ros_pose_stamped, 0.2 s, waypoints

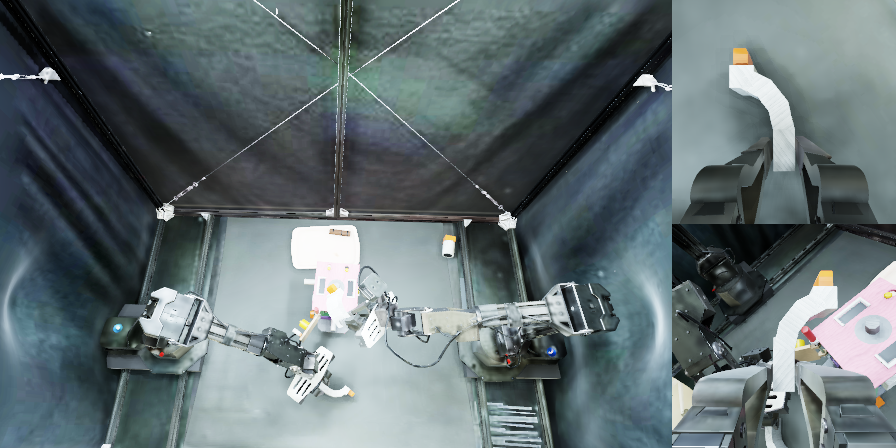R 12 -25 278, 16 76 -63, 75 -51 -42, 16. L -128 25 37, -19 -27 -95, -82 58 0, 16. Camera -212 12 1254, 44 -1 -90, 2 -100 2
right_pose: {position: {x: 0.0115, y: -0.0253, z: 0.2776}, orientation: {x: -0.833, y: -0.345, z: -0.246, w: 0.355}}
right_gripper: {position: 0.0157}
left_pose: {position: {x: -0.1282, y: 0.0252, z: 0.0375}, orientation: {x: 0.454, y: -0.875, z: 0.075, w: 0.147}}
left_gripper: {position: 0.0156}

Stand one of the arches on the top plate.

right_pose: {position: {x: 0.0135, y: -0.0231, z: 0.2809}, orientation: {x: -0.830, y: -0.346, z: -0.250, w: 0.359}}
right_gripper: {position: 0.0000}
left_pose: {position: {x: -0.1262, y: 0.0220, z: 0.0356}, orientation: {x: 0.454, y: -0.875, z: 0.080, w: 0.151}}
left_gripper: {position: 0.0000}
